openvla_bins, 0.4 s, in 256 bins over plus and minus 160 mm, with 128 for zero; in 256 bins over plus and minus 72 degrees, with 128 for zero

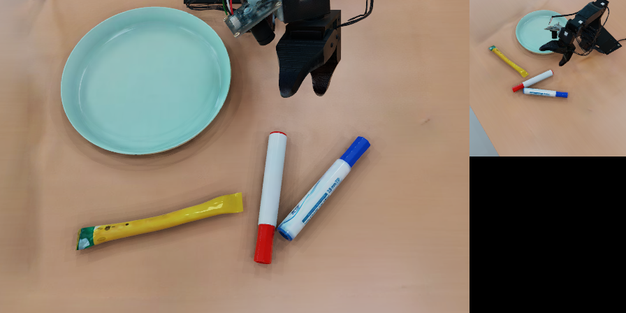R 63 -52 332, 15 81 56, -47 56 -68, 65. Camera 396, -4 -38 -93

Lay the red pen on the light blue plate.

120 145 140 153 166 169 148
